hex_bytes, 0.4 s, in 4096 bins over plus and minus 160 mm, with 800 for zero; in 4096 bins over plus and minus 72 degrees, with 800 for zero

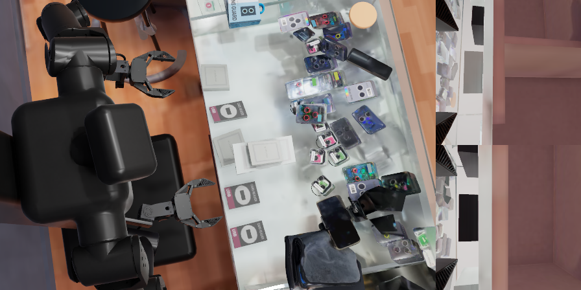R 15 1734 126, 94 26 20, -21 0 98, 103. L -129 1727 534, 96 27 0, 0 0 100, 103. Camera 1768, 0 99 17, 100 0 0

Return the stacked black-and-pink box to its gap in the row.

85080554E800800800000800800800800800800000
